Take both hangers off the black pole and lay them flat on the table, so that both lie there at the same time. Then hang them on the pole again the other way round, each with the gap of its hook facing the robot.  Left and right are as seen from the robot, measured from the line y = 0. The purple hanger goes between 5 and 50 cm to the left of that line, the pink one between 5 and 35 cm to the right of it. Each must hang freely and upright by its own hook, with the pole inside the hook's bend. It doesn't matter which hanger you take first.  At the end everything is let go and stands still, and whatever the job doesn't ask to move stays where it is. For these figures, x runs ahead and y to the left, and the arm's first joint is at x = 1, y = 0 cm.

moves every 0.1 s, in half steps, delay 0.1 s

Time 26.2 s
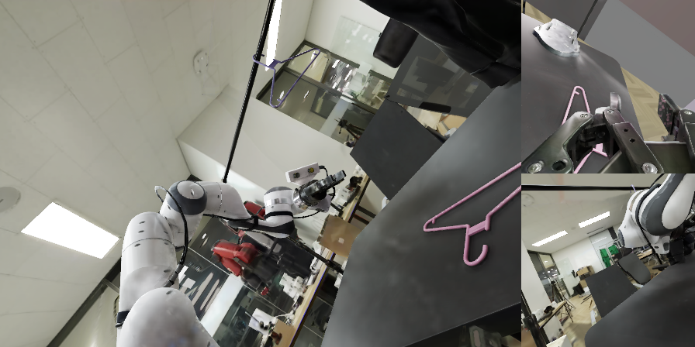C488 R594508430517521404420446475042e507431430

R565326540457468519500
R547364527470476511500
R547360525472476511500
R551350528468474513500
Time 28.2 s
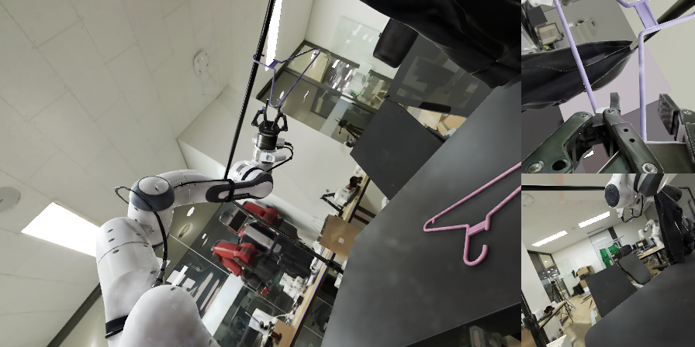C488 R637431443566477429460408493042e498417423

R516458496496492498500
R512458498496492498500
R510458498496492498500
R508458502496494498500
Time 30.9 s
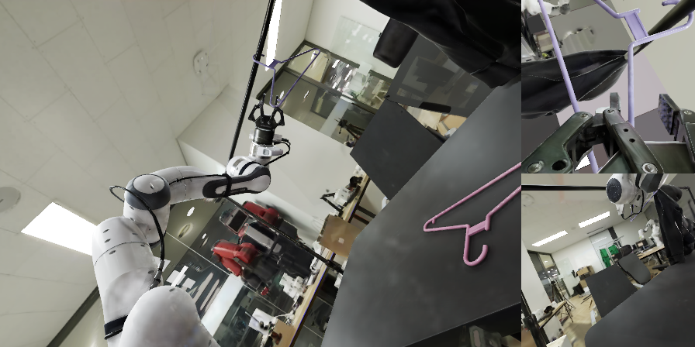C488 R640425441568475432460408494042e498415421

R539486463
R533488479
R530488489
R528488493
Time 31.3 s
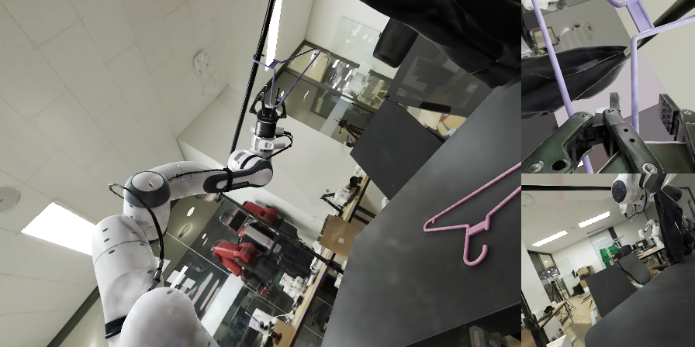C488 R643424434567474430460409495042e499415419

R528488495
R530490493
R530490493
R530490493
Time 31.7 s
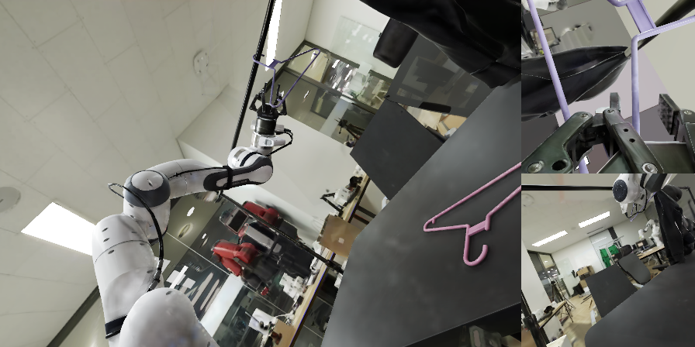C488 R645423432567475430460409494042e500415418

R530490493
R528490499
R524492503500498498460
R522494507500498498460
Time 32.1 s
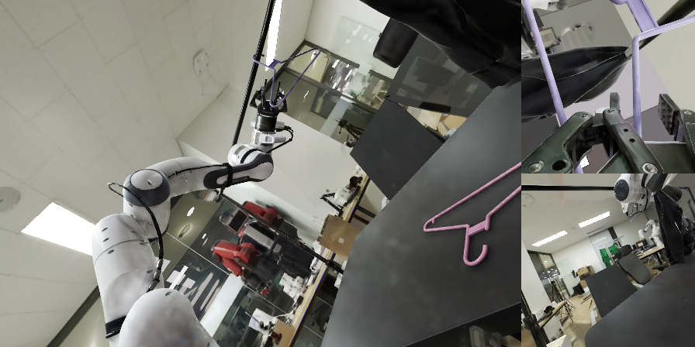C488 R647423430567475430460409494041e500415417

R520496509498498498461
R520496509498498500471
R520498509498498500481
R516498508498500500491
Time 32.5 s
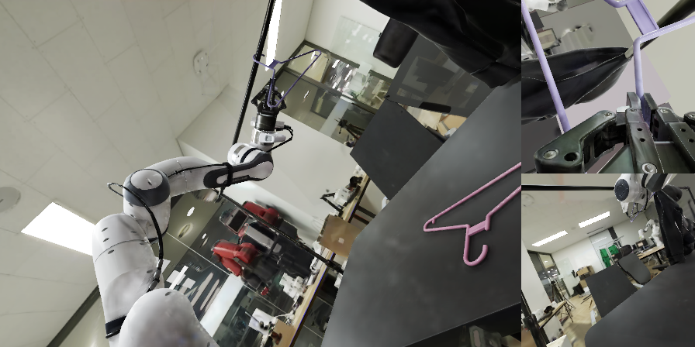C488 R647422430568475431460409494009e501415417

R512498508498500500493
R506500508500502500493
R502500508500500500493
R500502504
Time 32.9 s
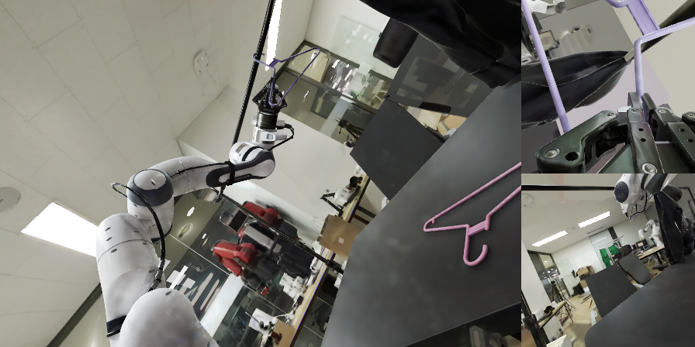C488 R649422431568474431459409494007e502417418

hold
R498502498
R498502496
R498502496
R498502496
R498502498
R498502498
R498502498
R498502498
R498502498
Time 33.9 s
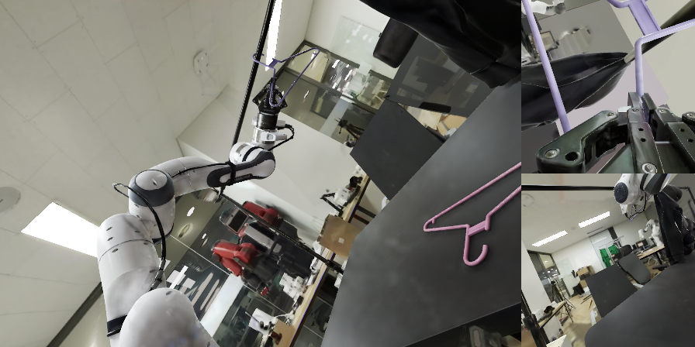C488 R649422432568474431459409494007e502417419

R498502498
hold
hold
hold
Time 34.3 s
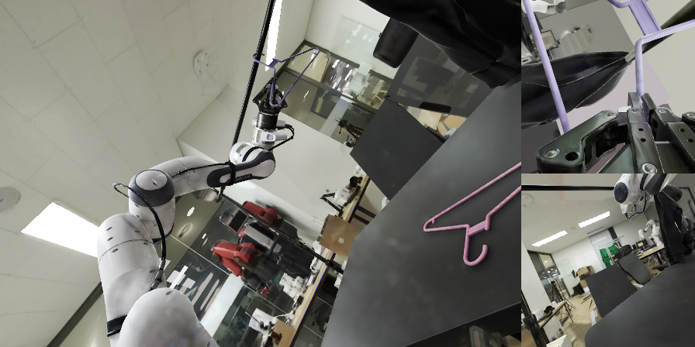C488 R649422431568474431459409494007e502417419

R496476498
R492454498
R474448495
R456450491
R432468488
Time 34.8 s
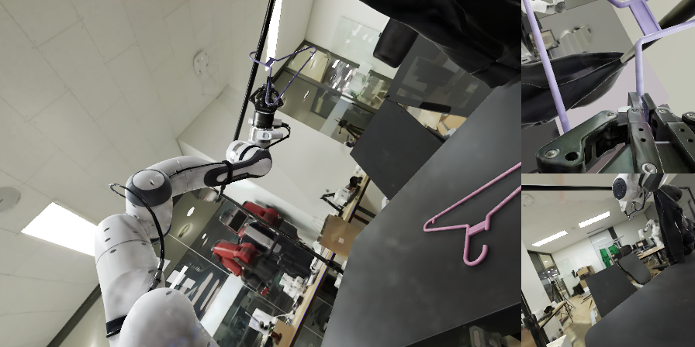C488 R648417431568474431459409494007e500415418

R412488483
R396512485502504498493
R388532489506506494493
R402534493508506492493
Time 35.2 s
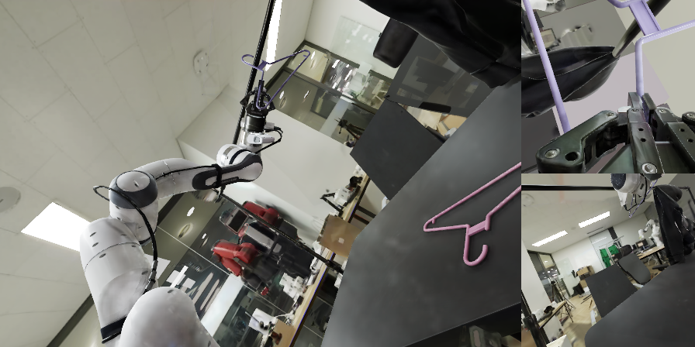C488 R639415431568476431461408493007e494410415

R414550503514508488493
R424558512518510487493
R429568522522512485493
R443552520516510484493
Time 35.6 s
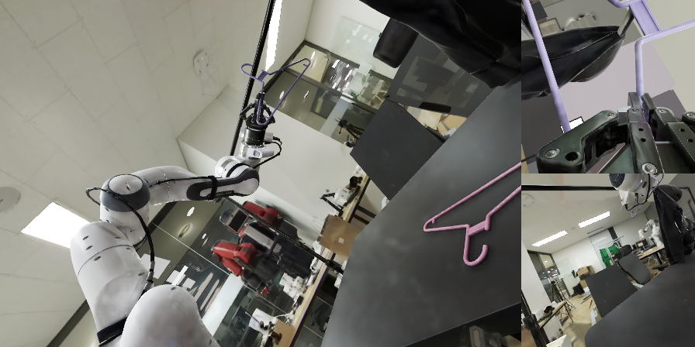C488 R629423432565480427459409489007e490407416

R449554522516512484493
R449560522519514483493
R445568526521516481493
R455552525517514482493
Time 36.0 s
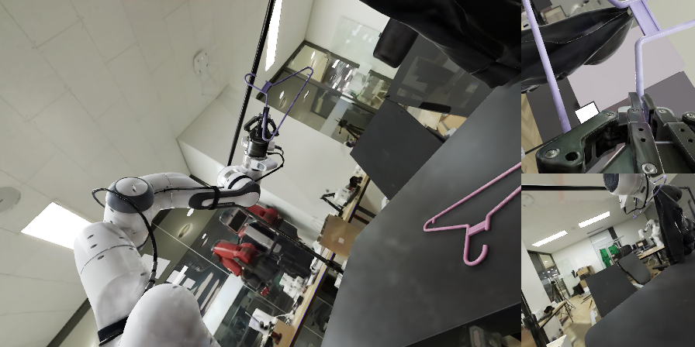C488 R621433436561485422456412482007e490409419

R457552529517514482493
R457556531521516481493
R451562533523518481493
R461548529519514483493
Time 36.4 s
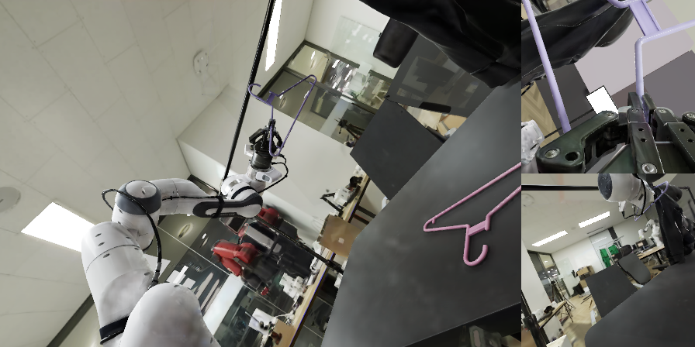C488 R615443440556491418452415477007e491411423

R459552531517516482493
R457556531519516481493
R451564533523518481493
R459550527517516482493
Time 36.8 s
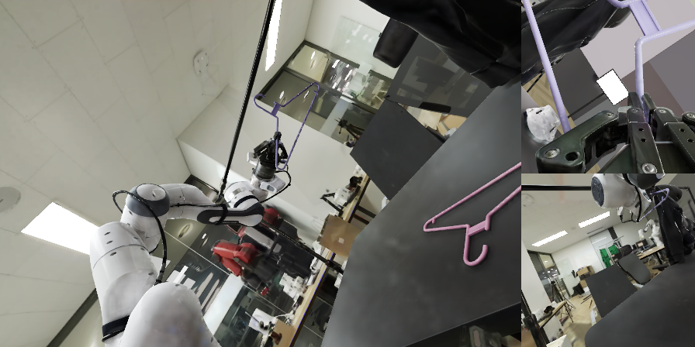C488 R609452445552497415448420471007e492415427

R457550529517516482493
R455554529519518481493
R449564532523520481493
R459550527517518482493
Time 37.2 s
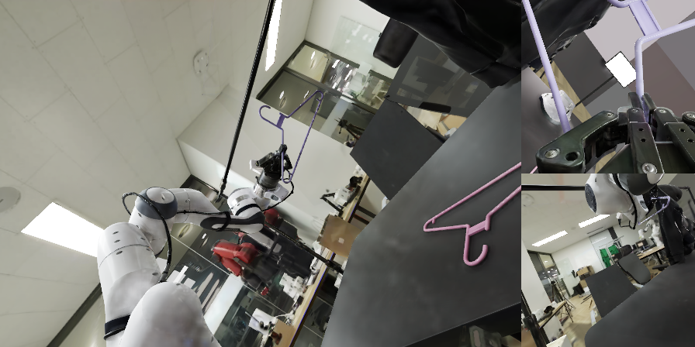C488 R603462449547503412443425467007e493418431

R457552529517518482493
R455556529519518483493
R449566532521520481493
R457550527515518482493
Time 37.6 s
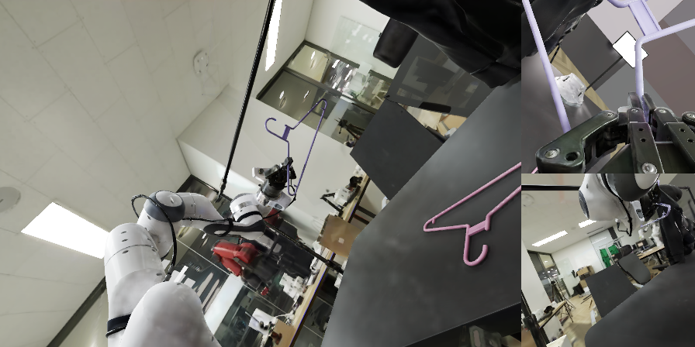C488 R597472454542511410439430463007e494422434

R457552527515518482493
R455556527517520482493
R449564530521520483493
R457548525514518484493
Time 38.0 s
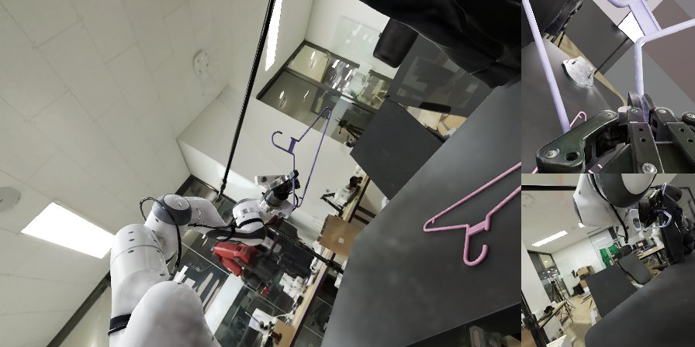C488 R591481458538518409434436460007e494426437

R455550527515518482493
R453556527517520482493
R447566528519522483493
R457550523514518484493
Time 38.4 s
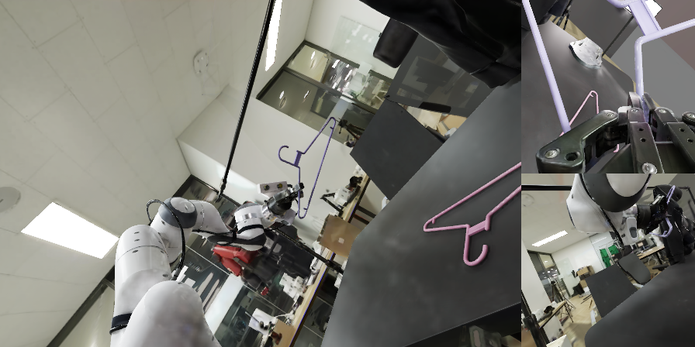C488 R585491463534526409430443458007e495429440

R457552525514518484493
R455556527517520482493
R451566531519522483493
R461552525514518484493
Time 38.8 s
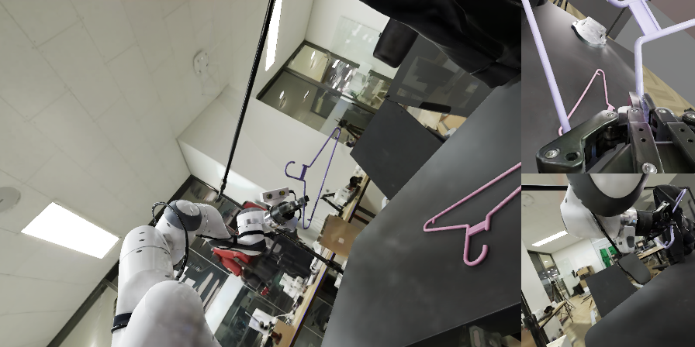C488 R578500467529533410425450458007e495432442

R463556527514516484493
R461562529518516485493
R455572533521518483493
R463556525516516484493
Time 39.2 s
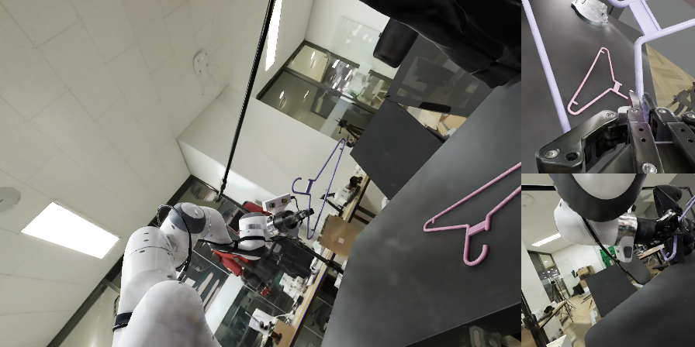C488 R572509472525540412421456458007e495434443

R463558525514516484493
R461562525516518484493
R455570529518520485493
R463556521514516486493
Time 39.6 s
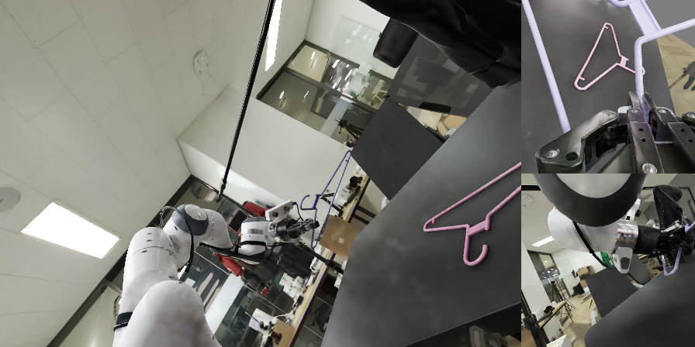C488 R566519477521548415417464459007e495436444

R461558523514516484493
R459562523516518484493
R451572525518518485493
R460558515512516486493
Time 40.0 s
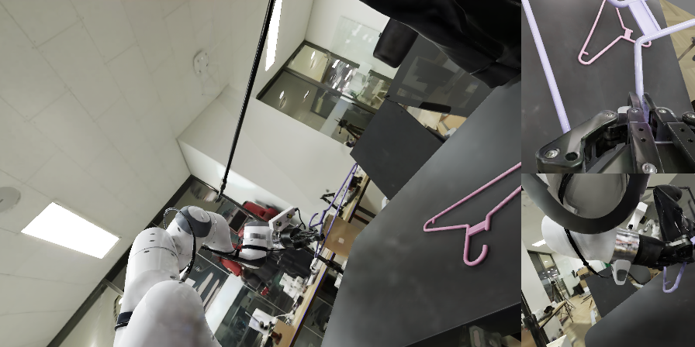C488 R561528482518556419413471460007e495438445

R458560515512516486493
R455564517514518484493
R449572520518518485493
R458556511512516486493
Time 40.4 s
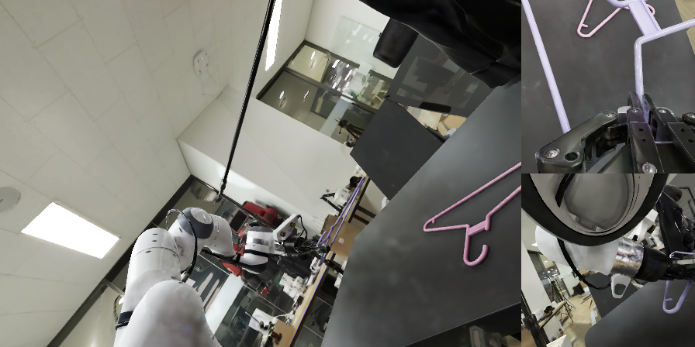C488 R555538487516563424410478463007e495439446

R456558511512516486493
R454562513514516486493
R449570518516518486493
R458556509512516488493
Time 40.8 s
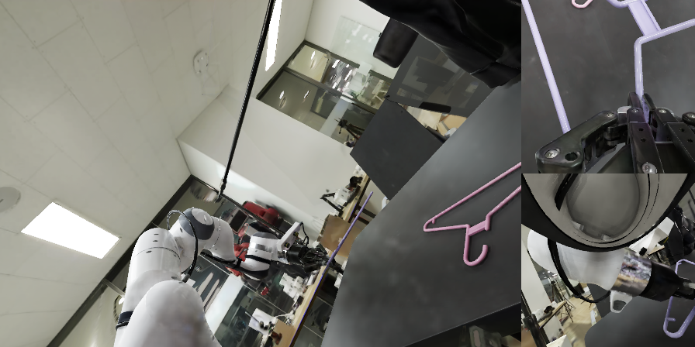C488 R549548492515569430407485466007e495439447

R456558509512516488493
R454564511512516488493
R449572516516518486493
R458556507510516488493
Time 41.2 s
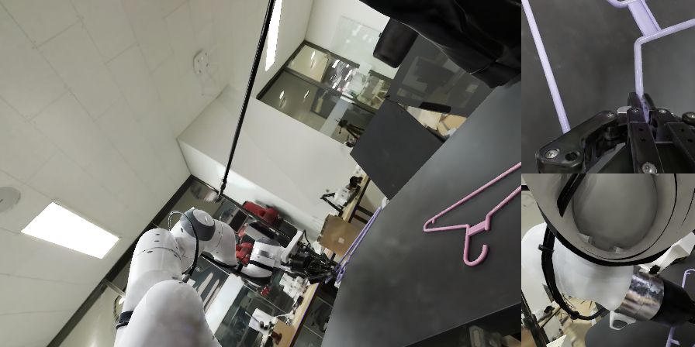C488 R543557496514575436405492470007e495440447

R464558501506514490493
R470556499504512492493
R474558497504512492493
R478548493502510494493
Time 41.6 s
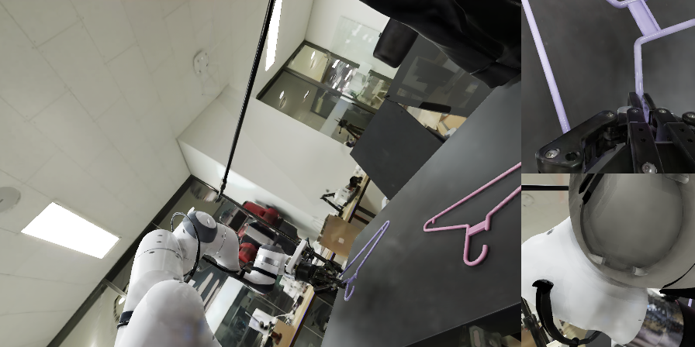C488 R539566500513579440404496474007e494442448

R482542489500510494493
R486536488498508494493
R490532486496506496493
R492528486496506496493
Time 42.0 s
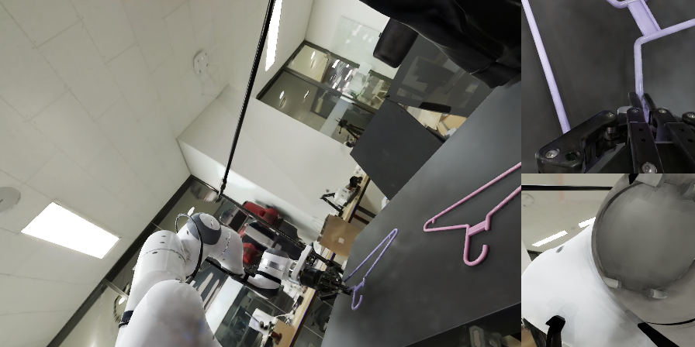C488 R537572500513580442403498475007e495445449

R494526486496506496493
R496524488496506494493
R498524488496506494493
R500524488496506494493
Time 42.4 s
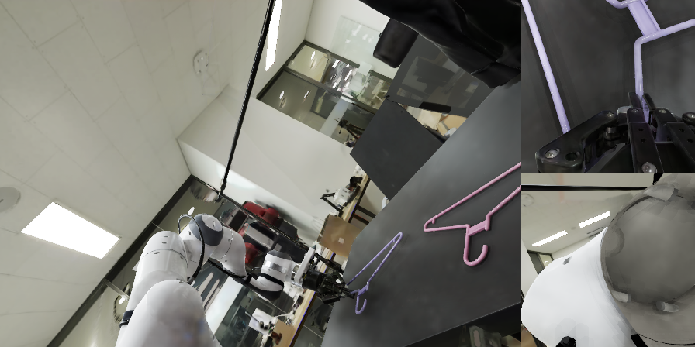C488 R536575500512581442403497476007e495446450

R502518488494504494493
R504512488494504494493
R504508490494504494493
R506506490494504494493
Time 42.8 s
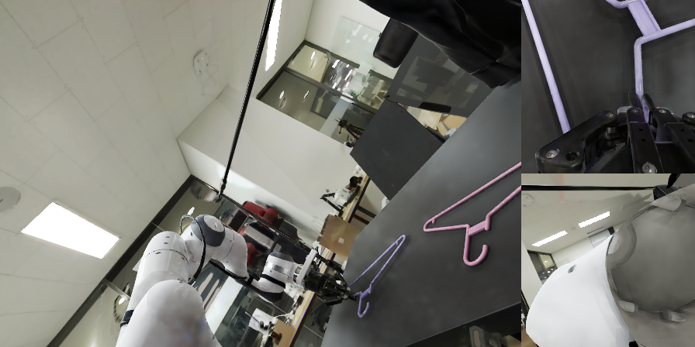C488 R536577500512581442403497476007e495447450

R506504490494504494493
R504504490494504494493
R504504488494504494493
R504500490494502494493
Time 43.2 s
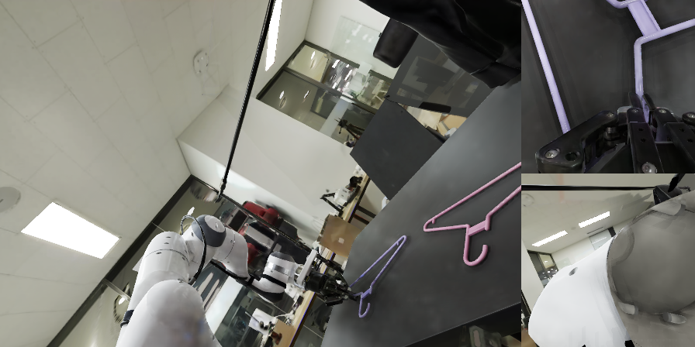C488 R536578500511581442403497477007e496448450

R504498492496500496493
R504496496
R504494498
R502496498
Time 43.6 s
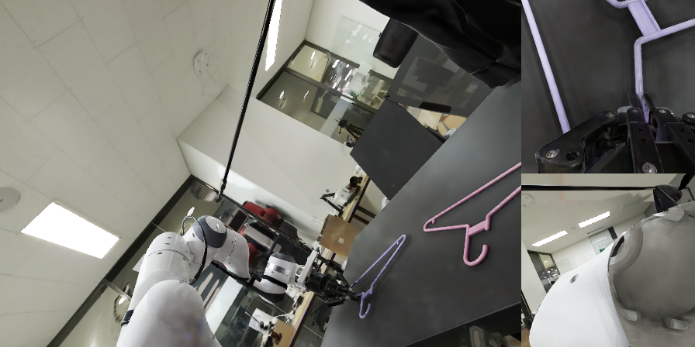C488 R536578499512579440402499478007e496449451

hold
hold
hold
hold
R498498500500500500535
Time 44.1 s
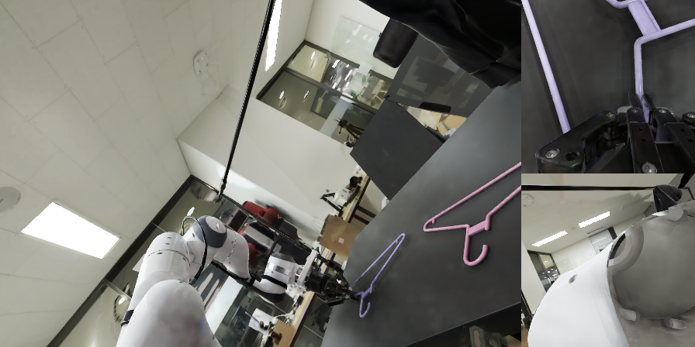C488 R536578499513579440402499478007e495449451

R498498500500500500535
R498498500500500500533
R498498500500500500524
R500498500500500500515
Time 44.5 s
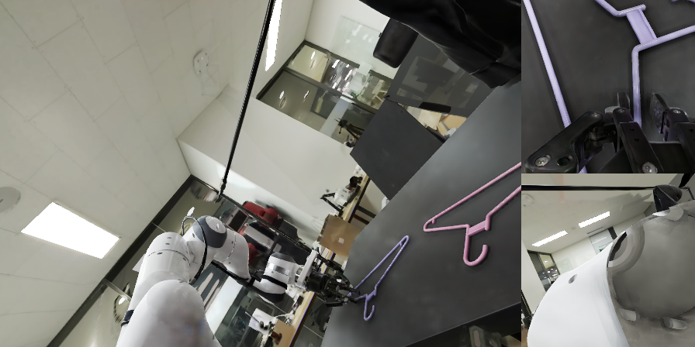C488 R536578499513579440403499478032e495449451

R500498498500500500506
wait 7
R498490506
R496480514
R493458528500504500492
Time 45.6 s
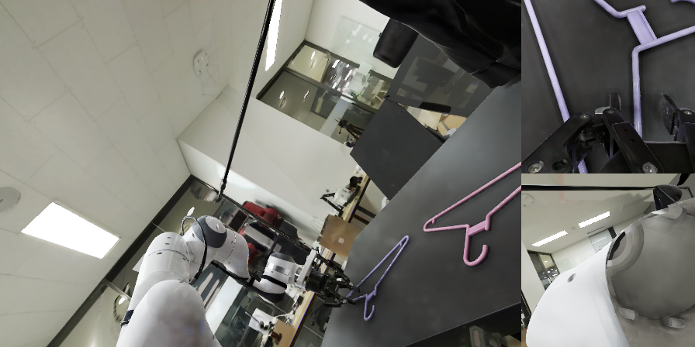C488 R536577499513579440403499478042e495448451

R491440542500508500492
R495448530502522502494
R500464514502536504500
R506484492504548504500
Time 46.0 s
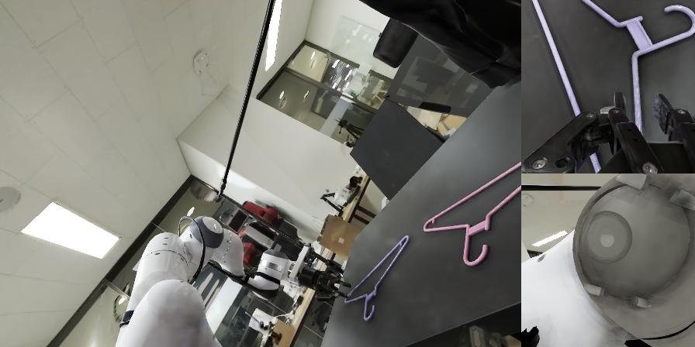C488 R537569502513578439402502482034e494447450

R517498478504554506500
R521506473504558506500
R523510473506560506500
R521512475506560504500
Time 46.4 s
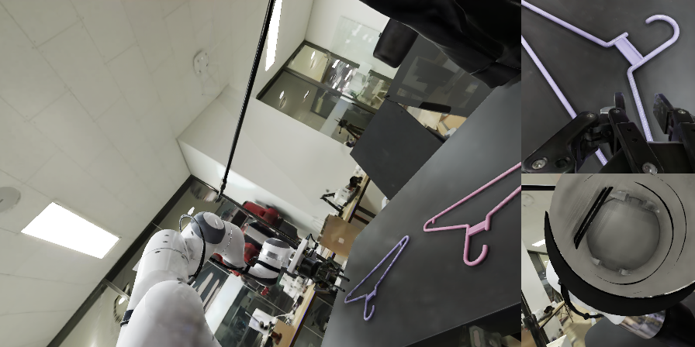C488 R540565497498578438400503506034e498447448

R517512478506560504500
R517510478504560504500
R517508480504560504500
R519508481504560504500
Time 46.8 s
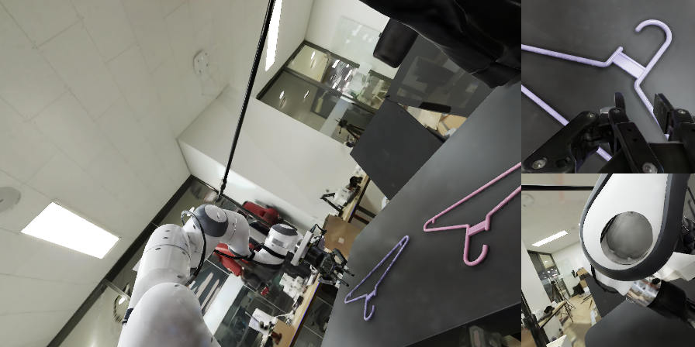C488 R544565491481579442406503534034e503447444

R519508483504560504500
R519506481506560504500
R519504481506558504500
R521502481506558502500
